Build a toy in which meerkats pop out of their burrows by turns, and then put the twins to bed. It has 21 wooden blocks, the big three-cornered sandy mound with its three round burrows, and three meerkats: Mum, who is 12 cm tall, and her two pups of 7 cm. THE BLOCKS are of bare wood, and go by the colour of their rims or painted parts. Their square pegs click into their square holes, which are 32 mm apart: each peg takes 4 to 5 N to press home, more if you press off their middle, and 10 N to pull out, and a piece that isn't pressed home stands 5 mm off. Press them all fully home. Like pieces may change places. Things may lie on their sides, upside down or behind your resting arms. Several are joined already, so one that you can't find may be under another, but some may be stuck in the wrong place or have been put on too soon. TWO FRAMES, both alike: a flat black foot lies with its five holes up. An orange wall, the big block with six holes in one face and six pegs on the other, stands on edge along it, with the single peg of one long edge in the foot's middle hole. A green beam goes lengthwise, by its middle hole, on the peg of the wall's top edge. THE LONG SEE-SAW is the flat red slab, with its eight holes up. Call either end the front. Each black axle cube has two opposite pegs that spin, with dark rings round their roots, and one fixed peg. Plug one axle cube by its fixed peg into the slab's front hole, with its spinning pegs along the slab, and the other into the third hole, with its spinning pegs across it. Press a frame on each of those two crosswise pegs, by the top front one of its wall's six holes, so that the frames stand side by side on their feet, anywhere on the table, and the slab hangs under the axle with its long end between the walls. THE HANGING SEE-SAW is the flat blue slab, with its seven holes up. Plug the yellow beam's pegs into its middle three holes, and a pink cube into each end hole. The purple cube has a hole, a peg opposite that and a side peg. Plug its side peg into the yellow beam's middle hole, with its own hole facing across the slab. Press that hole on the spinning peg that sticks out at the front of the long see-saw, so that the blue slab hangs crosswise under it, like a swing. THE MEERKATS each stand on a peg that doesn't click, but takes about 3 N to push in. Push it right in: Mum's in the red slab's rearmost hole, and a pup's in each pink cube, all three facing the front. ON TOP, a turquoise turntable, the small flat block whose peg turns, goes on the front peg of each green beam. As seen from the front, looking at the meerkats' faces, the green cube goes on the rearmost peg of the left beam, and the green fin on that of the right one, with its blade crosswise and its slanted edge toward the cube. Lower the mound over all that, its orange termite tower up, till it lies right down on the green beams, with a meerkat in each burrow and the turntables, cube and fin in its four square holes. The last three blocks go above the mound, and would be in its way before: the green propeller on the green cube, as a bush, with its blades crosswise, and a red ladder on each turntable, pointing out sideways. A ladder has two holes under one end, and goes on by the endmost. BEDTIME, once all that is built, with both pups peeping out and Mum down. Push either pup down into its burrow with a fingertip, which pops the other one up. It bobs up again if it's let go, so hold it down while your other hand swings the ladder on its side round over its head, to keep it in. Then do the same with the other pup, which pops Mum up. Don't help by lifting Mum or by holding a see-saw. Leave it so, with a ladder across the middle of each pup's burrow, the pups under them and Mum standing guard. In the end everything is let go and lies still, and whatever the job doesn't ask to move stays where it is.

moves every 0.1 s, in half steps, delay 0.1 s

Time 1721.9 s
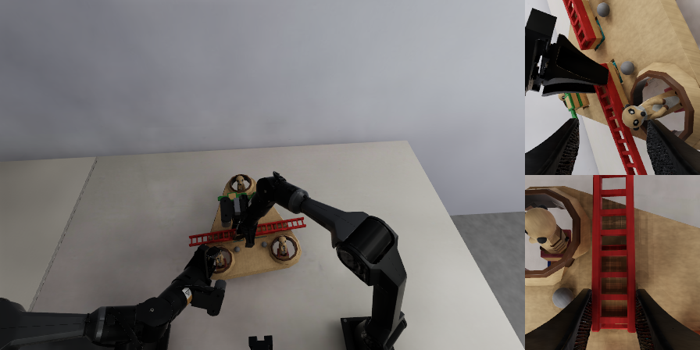C553 R479690341453588490485504599031 L467676318534558574471582450050

R541558488492492480490
R540556489492492480490
R538556488492494480490
R518522496496498492490
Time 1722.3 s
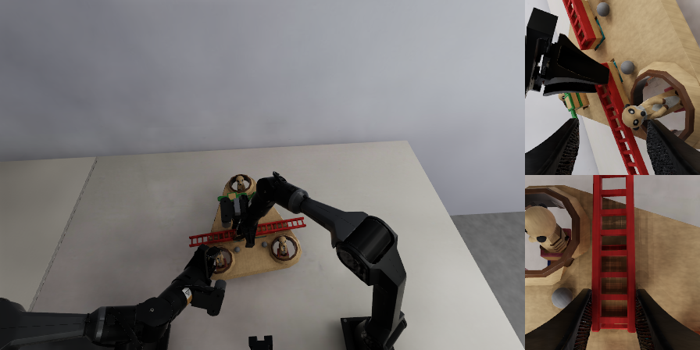C553 R479690341453588489484503599031 L467676318534558574471582450050

R496492502499504504490
R499496502
hold
R504502498
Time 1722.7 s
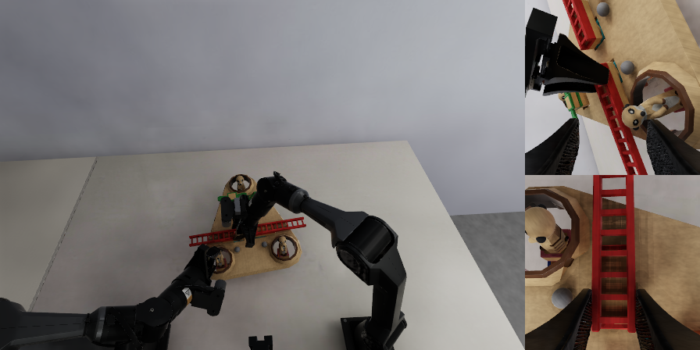C553 R479690341452587489485504599031 L467677318534558574471582450050

R504502498
R504502498
R504502498
R504502498
R504502498
R504502498
R502502497
R504502498
R504502498
R502502497
R504502498498500499514
R504502498498500499512
R504502498498500499509
R498488503
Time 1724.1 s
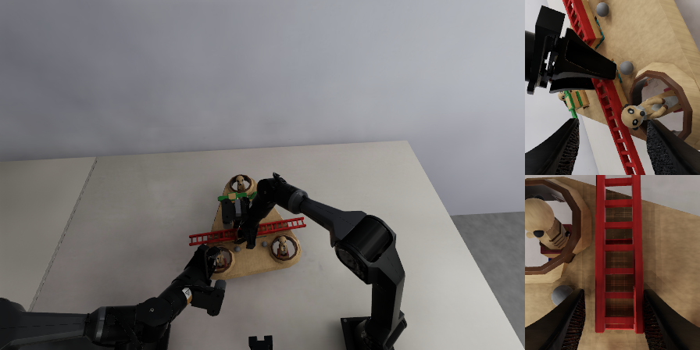C553 R480693341454588487485507599041 L467677318534558574471582450050

R494480505505500504500
R495480506505500504500
R494480505505500504500
R494480505504500505500
R494480505504500505500
R494480505504500505500
R494480505504500505500
R494480505
R494480505
R495480504
R495480504
R494480505
R494480505
R494480505
R495480504
R495468506505502506500
R499458509506502509500
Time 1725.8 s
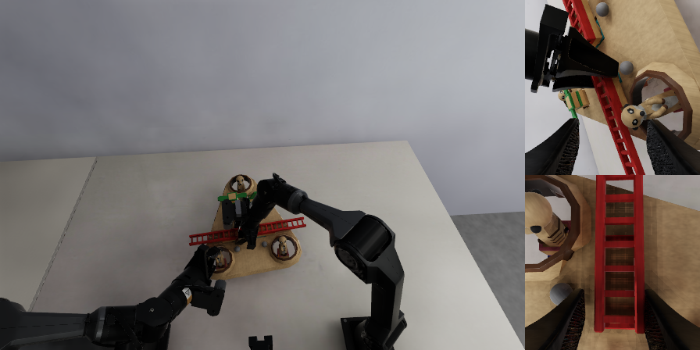C553 R480693341454588487485506599041 L467677318534558574471582450050

R506446512506502509500
R513440512506502509500
R530438517503504510500 L513484509495494496491
R544438522502508511500 L525468520491488496491
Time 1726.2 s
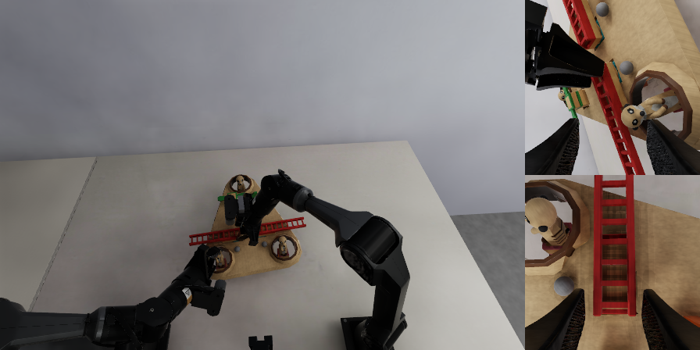C553 R482688342452587489486504599041 L467676318534558574472582450048

R553454529497514510489 L539452531486484495480
R558472529493518510489 L548450537484484496484
R548484522491518509494 L541462532484488498492
R548490522490518507488 L554482524481496496483
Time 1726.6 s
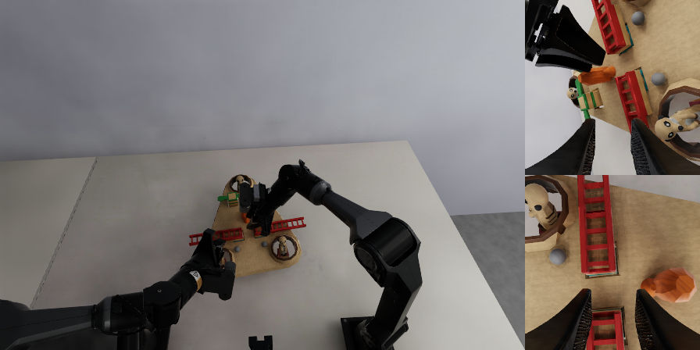C553 R491683347448585492494506600031 L473667323531561573481579442026

R548492522489520509488 L570498519477502494484
R551492522489520509494 L580506516476506492493
R557494524487522511489 L591512511478512489492
R561494524487524511490 L595518509479514485493
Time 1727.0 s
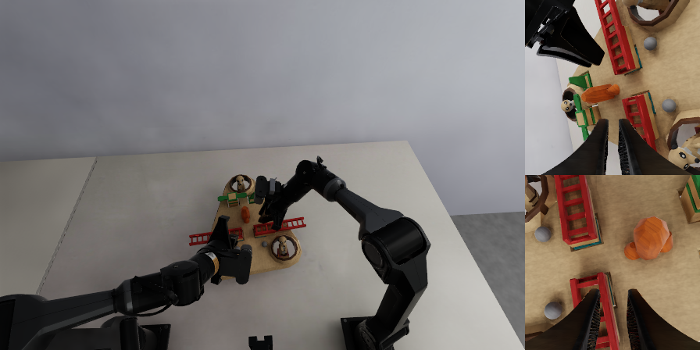C553 R500684351444582492506513599017 L482666327531569566484572432004

R555492520489524512500 L587518506482514487500
R553492519492524511492 L587524506483514486500
R552490517491524513492 L590528505483512483500
R552490517491524513500 L591530507484512481500
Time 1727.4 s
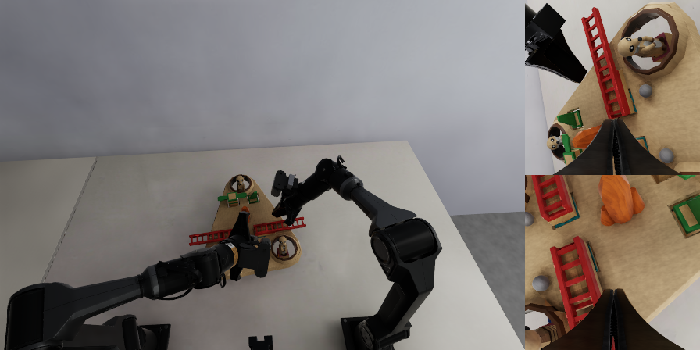C553 R510685355439579495519521596000 L495669328539573556484565426000

R557490516491526513500 L587534509485510479500
R554490514491524513500 L578534512488508482500
R549490511493522513500 L567532513491506481500
R530488507496514509500 L547520509495506487500
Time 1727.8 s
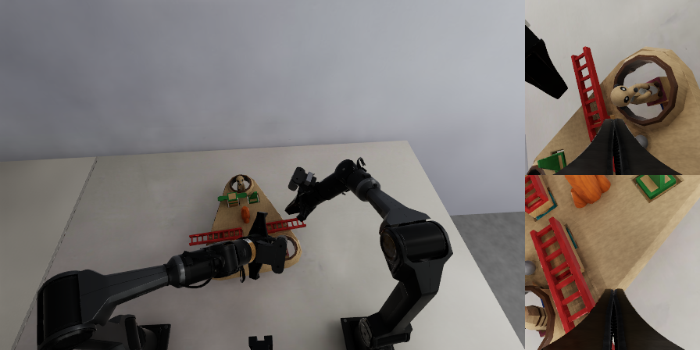C553 R520686358434575499532529590000 L507676330547574548486560421000

R524494505499512509500 L530516507497504490500
R520498502499510509500 L519514504499502494500
R522500504499510509500 L515514503
R518498506500510507500 L512514504
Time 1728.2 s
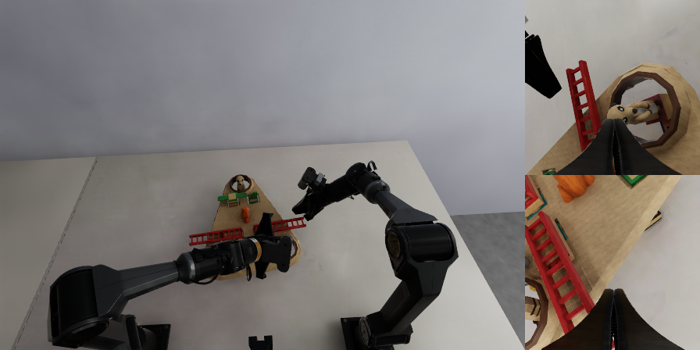C553 R525687358431573502537533587000 L511678331550573546488559420000

R515498506501508506500 L510516503
R508502506502506504500 L509514501
R504506505 L507512500
R501508506 L506512499
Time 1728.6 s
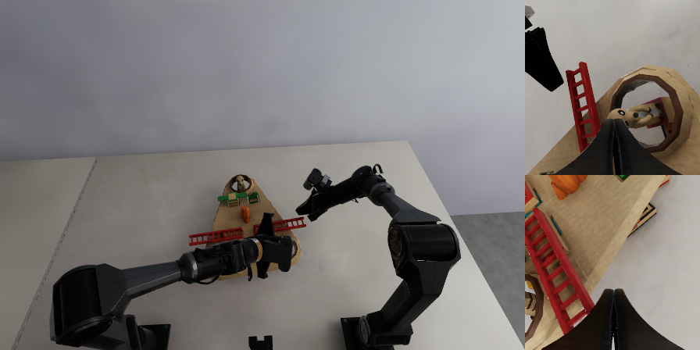C553 R527689358430571503540535585000 L511679331551573547489559420000

R500508507 L506510499
R500506507 L506510499
R500502507 L506510499
R500500507 L506510499
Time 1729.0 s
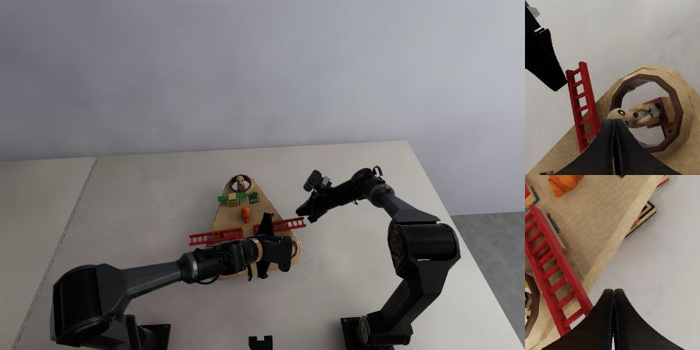C553 R527690358429571504540535585000 L511679331551573547489559420000

R500498507 L507510500
R500500507 L506508499
R500498507 L503504500
R500498507
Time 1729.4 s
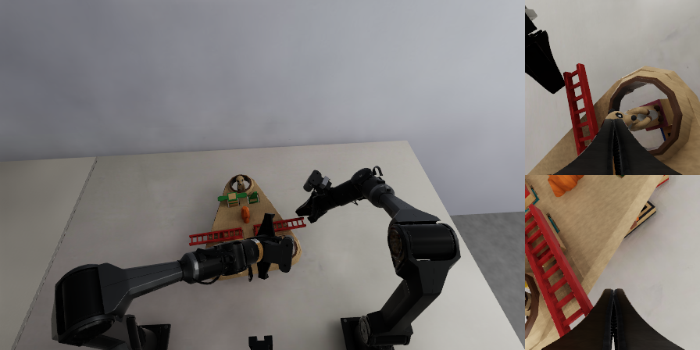C553 R527690358429571504540535585000 L512680331551572546488559420000

R500498507
R500498507
R500498507
R501500506
R501500506
hold
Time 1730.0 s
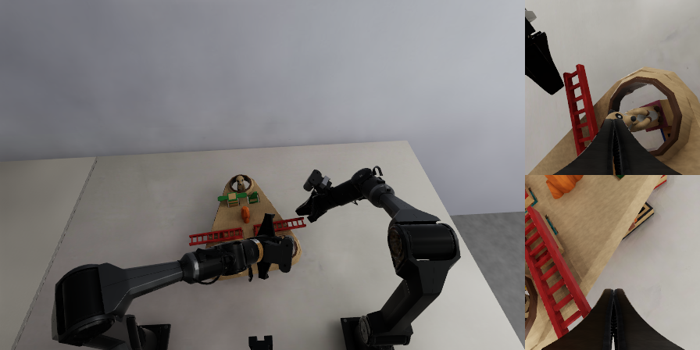C553 R527690359429571505540535585000 L512680331551572546488559420000

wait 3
R504500488 L499512509501500498500
R506502475501500498500 L497522515504500498500
R507502466500502497500 L497530518
R508496464502506497500 L500532517
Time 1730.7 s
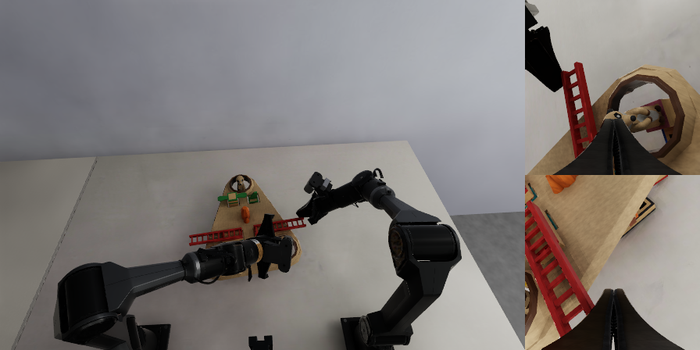C553 R527691357430571505541535584000 L512683332552572547488560421000

R509494470503506500500 L507530510
R508494476503506500500 L512528504
R506494485 L510520500
R503494492 L510516497
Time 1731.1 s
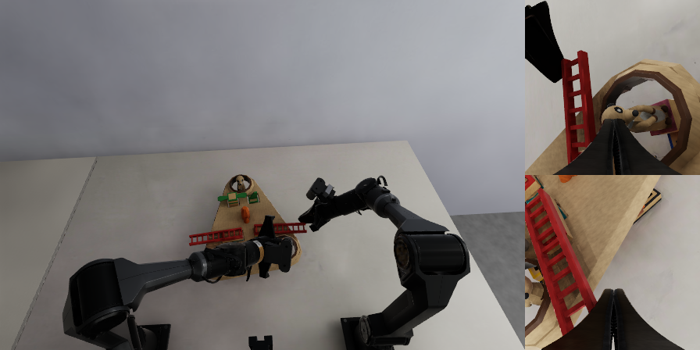C553 R529691352430571507544535583000 L512688334552571548489561421000

R501494496 L510516497
R501494496 L509516494
R501494496 L509516494
R500494497 L507516493
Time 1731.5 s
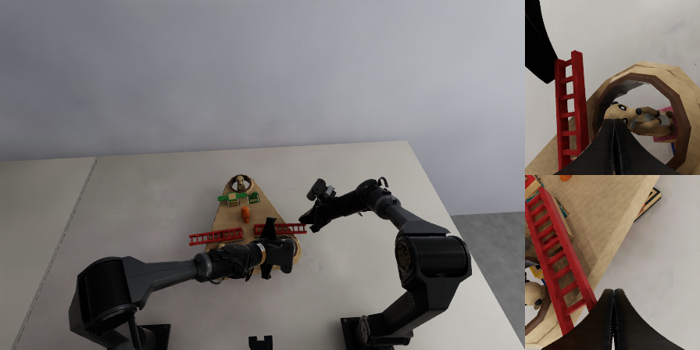C553 R529691352430571507544534583000 L513690334552571548489561421000

R500494497 L506516495
R500494497 L506514495
R500494497 L505508496
R500494497 L502502497
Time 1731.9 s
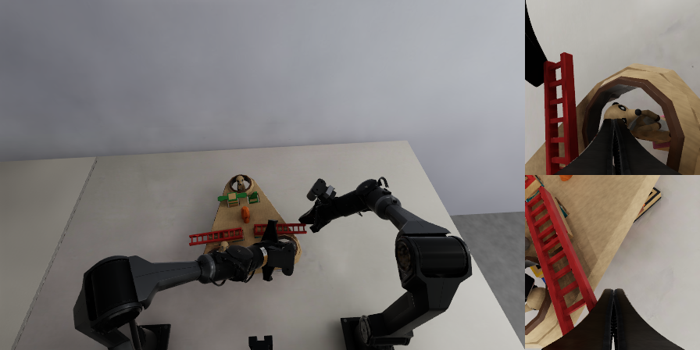C553 R529691352430571507544534583000 L514693334552571548489561421000

R500494497
R500496497
hold
hold
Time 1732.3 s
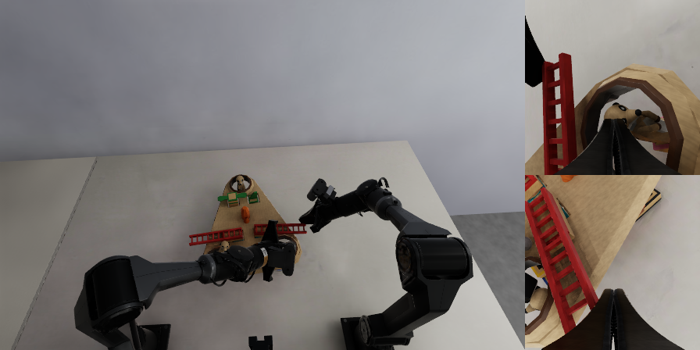C553 R529691351430571508544534583000 L515693334552571548489561421000

hold
hold
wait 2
R501500486500504500500
R503502472499508502500
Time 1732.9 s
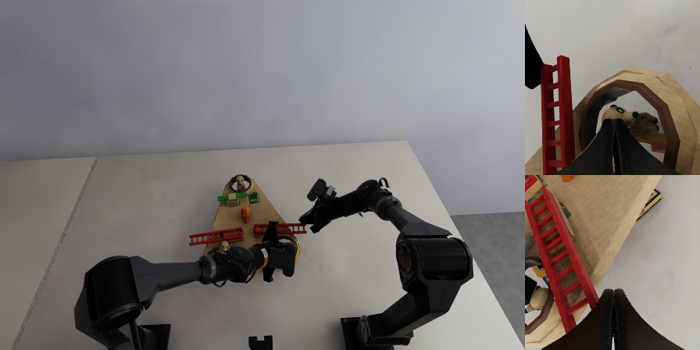C553 R529690351430571508544534583000 L515693333552571548489561421000

R502502462499510502500
R502502462499512502500
R501502464500512500500
R500502466500510500500
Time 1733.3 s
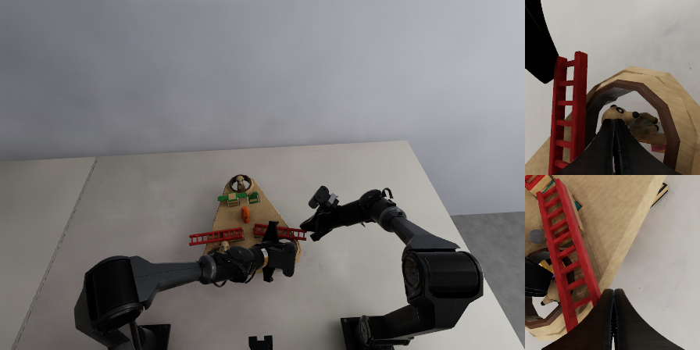C553 R529691345430571512548534581000 L515693333552571548489561421000

R499502470500510500500
R499502474499508502500
R496502475497508500500 L495492489
R493502473497508500500 L490484476
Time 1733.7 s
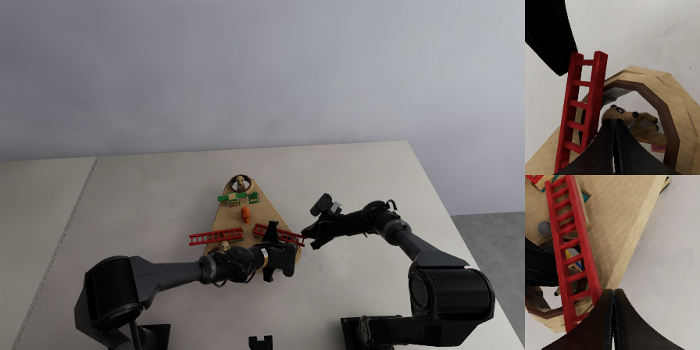C553 R529691340431571516553533578000 L515693333552571547489561422000

R491502471497508500500 L489472470
R491502471497508500500 L490462476
R492502480497506500500 L493468485
R494500484 L494472488
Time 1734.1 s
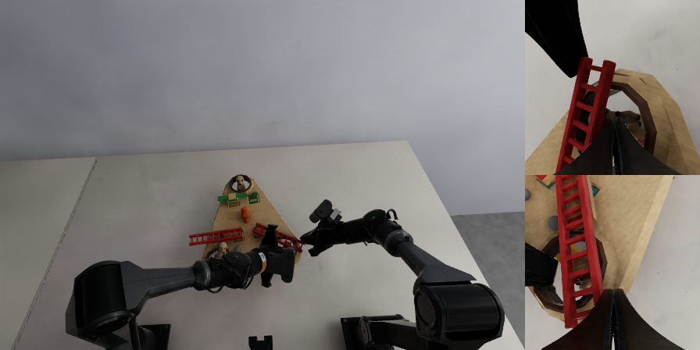C553 R528691335432571519556534576000 L514690329552571547488561422000

R493500485497504500500 L495474489
R493500485 L497474488
R494502488497504500500 L497474490
R495502489 L497478493497498498500
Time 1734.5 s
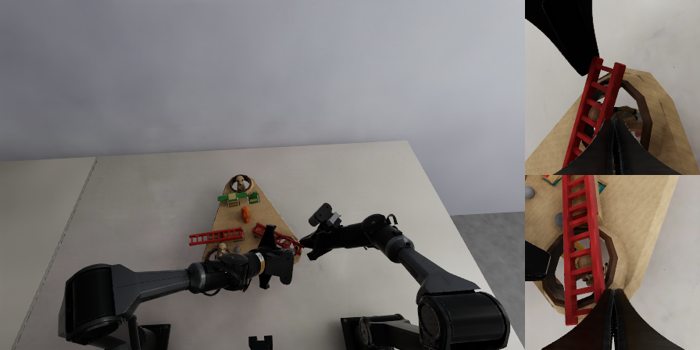C553 R528691333432571520557534575000 L512688327551572548487561422000

R494502488500504500500 L500482497
R492502484497504500500 L503484500
R493502485 L506484502
R495502489 L508482503502500494500
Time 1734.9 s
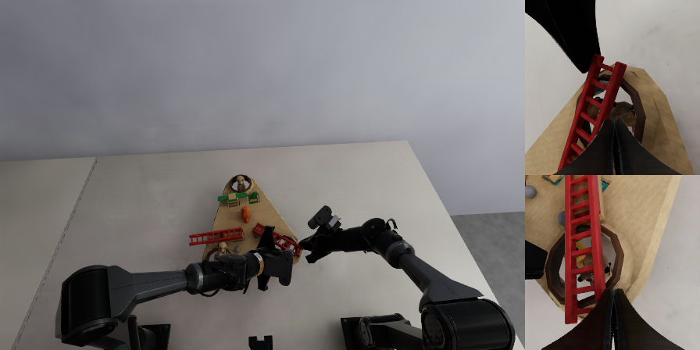C553 R527691331433571521559533574000 L511687326550573546487559421000

R496500495 L506482502502500494500
L506482502502498494500
L506482502502500494500
L506484502
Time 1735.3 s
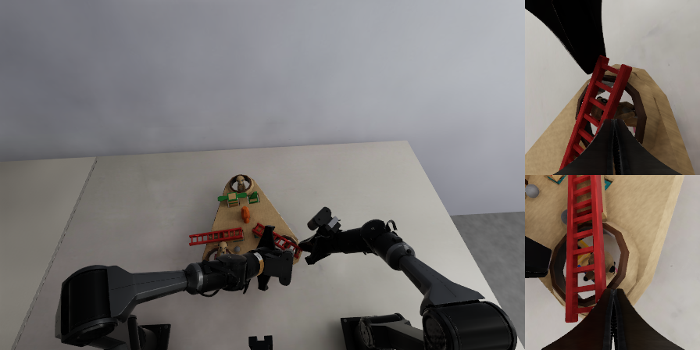C553 R527691331433571521559534573000 L512687326550573547487559421000

L506484502
L506484502
L506484502
L505484504
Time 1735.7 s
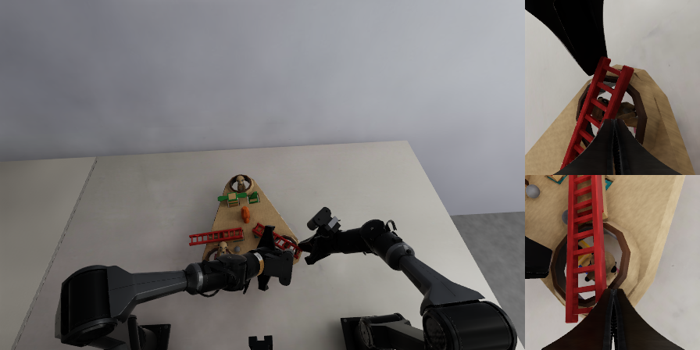C553 R526691330433571521559535573000 L512687326550573547487560421000

L506484502
L506484502
L506484502
L505484504
L505484504
R502492504 L496478516501492496500
R505484506 L486472529500486497500
R506474509 L469462547498478499500
R507468507 L454454561497470500500
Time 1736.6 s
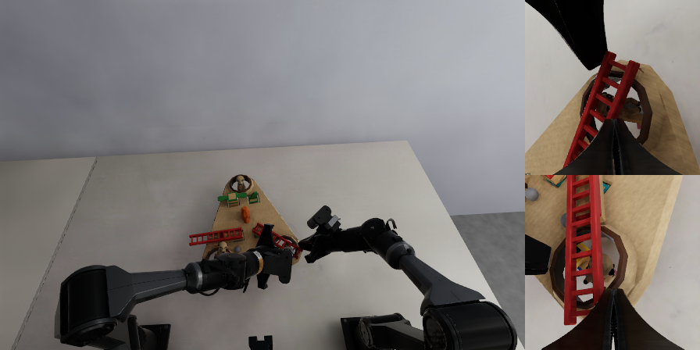C553 R527690331433571521560534573000 L510686328548573548489560420000

R506472505 L458460551497474500500
R508474503 L452460547494474501500
R508472503 L446458545492472501500
R508472503 L443456545492472501500
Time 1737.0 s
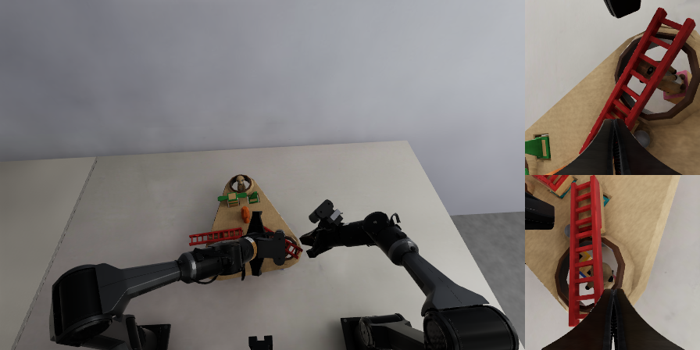C553 R527686333433571522559534573000 L503682335539575552498558418000

R502480501494502501500 L435454539487470501500
R496492499488506499500 L429454533482470502500
R492498497487508498500 L438458524483474500500
R487500498480512498500 L436454511477478498500
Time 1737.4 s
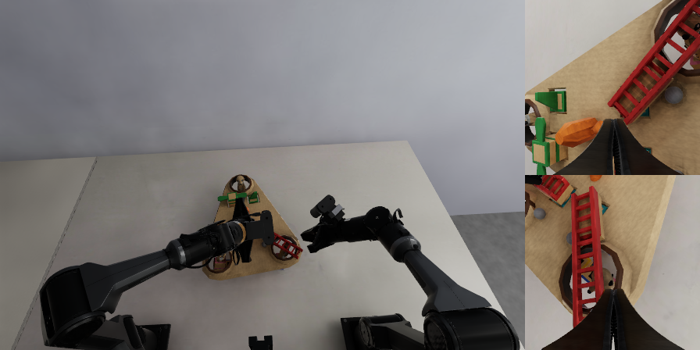C553 R528682334433571522561535571000 L492677341528581552510552415000

R483502500474516496500 L433450501471480496500
R486504502478516496500 L448456497475484494500
R482506504475520494500 L451464487470488491500
R477506505471524492500 L447470481465490487500
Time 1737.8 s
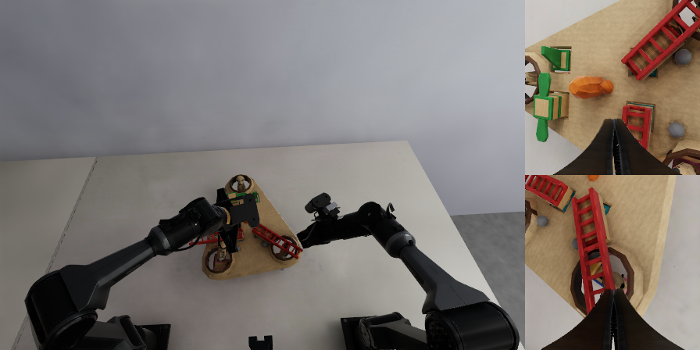C553 R525681333436575517567543561000 L481671342521589541522537410000

R470504511469532492500 L446480479460492481500
R469502512469536492500 L452488478460494476500
R465502512470538491500 L459504485463492469500
R462500512471538492500 L462518495467490467500
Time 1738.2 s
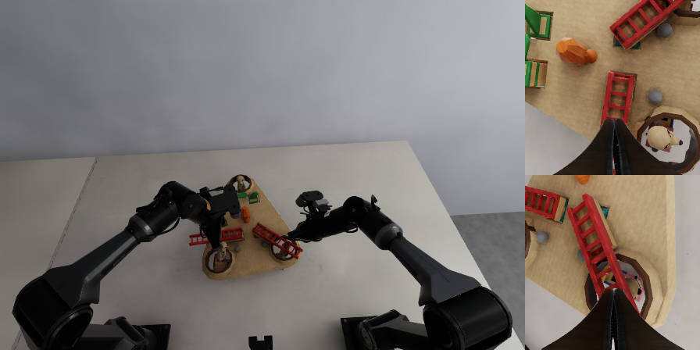C553 R519681334442580514577549541000 L471670339527594522530513406000

R457498511473540493500 L460530504471484465500
R455496512476542492500 L461536509475480462500
R449494510479544495500 L460536515481476462500
R447492509480544498500 L461532524484472461500
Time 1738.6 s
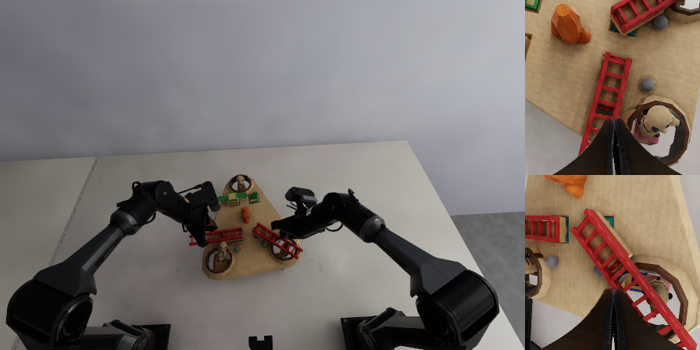C553 R511679335448584513585550516000 L463675339544589509540490409000

R442490505481544499500 L459526532491468461500
R438488504482544502500 L459522537495466462500
R433486501485546504500 L454518541500464466500
R432486498487546505500 L451516541502462467500
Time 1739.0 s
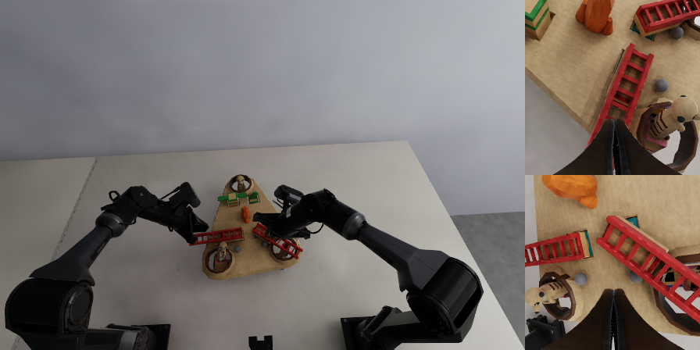C553 R500677334452586515586550490000 L456679342560579512551474418000

R429484493487546508500 L449522540504462471500
R425482491486544509500 L450530538504464474500
R423480484485542514500 L466534527504476484500
R428482483487538515500 L482530519503486492500
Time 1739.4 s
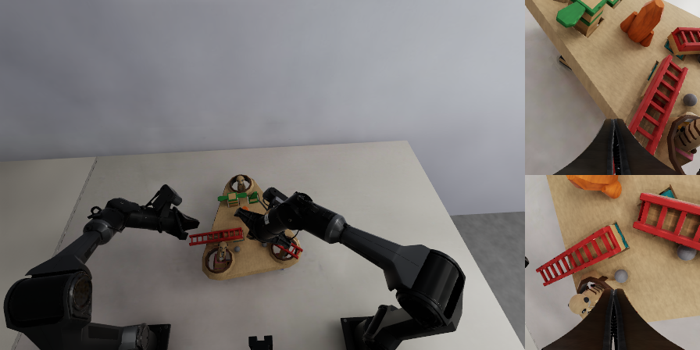C553 R487673332453586520578552465000 L448684347567569526562466429000

R447488489490530510500 L491522513502494497500
R454492492493524510500 L496514509
R461496492494520508500 L497508508
R464498492494518508500 L495504506
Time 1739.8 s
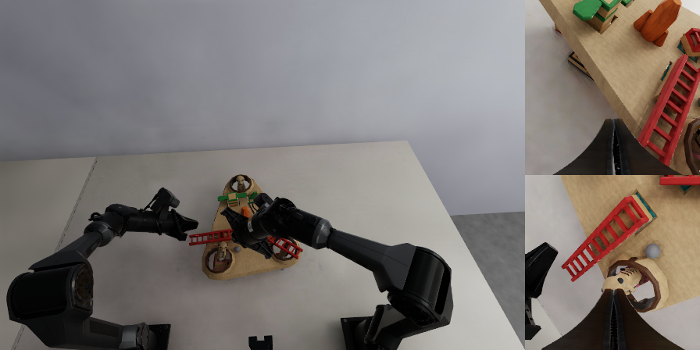C553 R479671329451584523568553450000 L447687348568567528563466430000

R467500494495514506500 L495504506
R475500497496512505500 L495504506
R483508503500508503500 L496502505
R491514506 L495502506
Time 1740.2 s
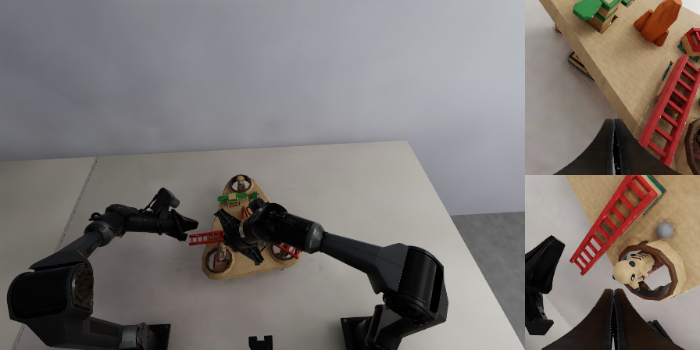C553 R474670326450583524561554442000 L447687348568567528563466430000

R494520505 L495502506
R496526505 L496502505
R499528504 L496502505
R499522504 L495502506
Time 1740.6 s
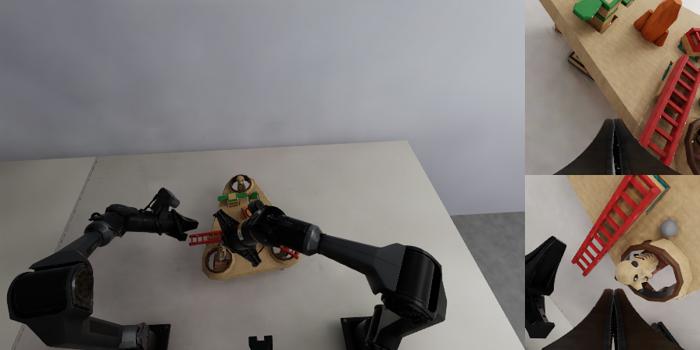C553 R472671327449582525559555441000 L447687348568567528563466430000

R499516504 L495502506
R499512504 L495502506
R502512504 L495502506
R502512504 L496502505
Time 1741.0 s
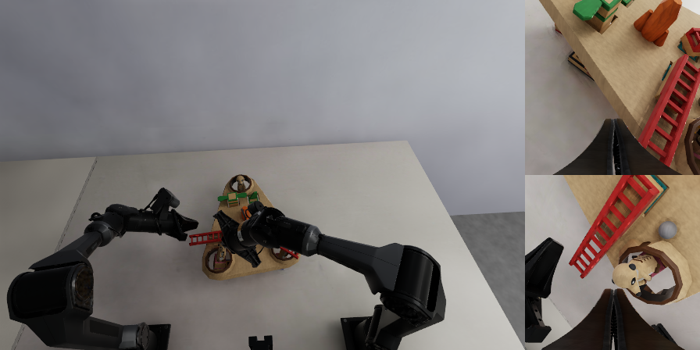C553 R472673327449582525559555441000 L447687348568567529563466430000

R502510504 L496502505
R500508503 L498502503
R500506503
R500506503
R500506503
R500506503
R500506503
R500506503
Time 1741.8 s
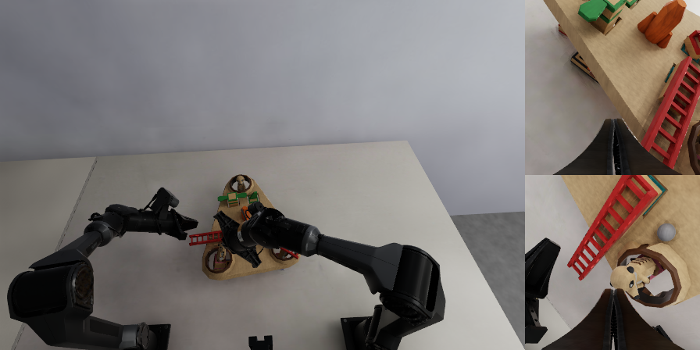C553 R472674327449582526560555442000 L447687349568567530564466431000

hold
hold
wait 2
R496514502 L495510489495498504500
R493526503 L491518479491496506500
